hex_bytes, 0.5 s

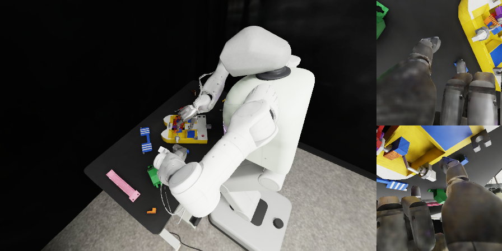R -27 832 733, -23 96 -13, 97 24 6, 56, tips -53 -64 200, -51 -132 201, -24 -79 96, -4 -83 91, 16 -88 80. L -89 825 541, -45 50 74, 89 14 44, 44, tips -48 68 199, -46 121 199, -25 76 100, -5 79 94, 14 83 85. Camera 935, 0 74 67, 100 0 0

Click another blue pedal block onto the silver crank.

6908408867948607D96228008008008008008008008008008008008008008008007FC8067FF800800800889800800800800800800800800800800800800800800800
